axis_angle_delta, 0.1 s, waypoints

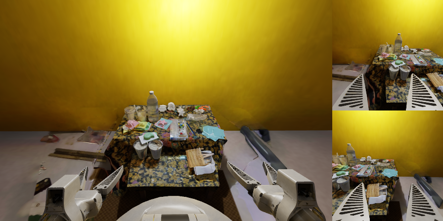R 338 -266 220, 94 -2 -35, -2 -100 1, 119. L 330 255 210, 93 0 -37, 1 -100 2, 119. Base. Camera 37 24 656, 84 0 -54, 0 -100 -1

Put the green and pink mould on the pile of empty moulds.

right position: 0.0 0.0 0.0
left position: 0.0 0.0 0.0
base: 2.0 0.1 -0.1
